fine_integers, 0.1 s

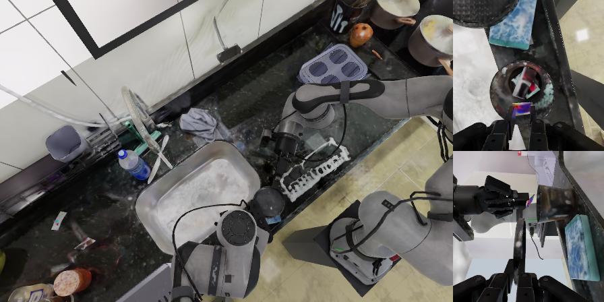R 299 -196 124, -56 82 -3, 2 -3 -100, 10. L 265 18 118, 1 3 -100, -96 27 0, 21. Camera 254 44 1027, 25 -19 -95, -61 -80 0
29942,-19623,12441,-15504,-4795,4652,958,26541,1812,11831,-18820,24865,232,2126

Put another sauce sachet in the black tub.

29934,-19623,12456,-15485,-4782,4642,10,26548,344,11814,-18928,25157,25,0
